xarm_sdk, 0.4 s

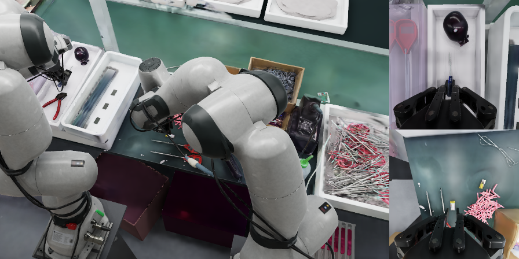R 390 124 51, 0 -10 -99, 100 -1 0, 25. L 458 584 105, 15 0 -99, -2 -100 0, 15. Camera -240 -148 1151, 51 14 -85, 26 -96 0
right.set_servo_cartesian([390.4, 123.5, 50.7, 179.8, 5.9, 89.2])
right.set_gripper_position(237)
left.set_servo_cartesian([457.9, 583.6, 105.4, -179.8, -8.5, -1.0])
left.set_gripper_position(140)

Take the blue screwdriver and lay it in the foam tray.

right.set_servo_cartesian([390.4, 123.5, 48.6, 179.7, 5.8, 89.1])
right.set_gripper_position(234)
left.set_servo_cartesian([458.7, 583.7, 104.6, -179.7, -8.5, -1.0])
left.set_gripper_position(0)
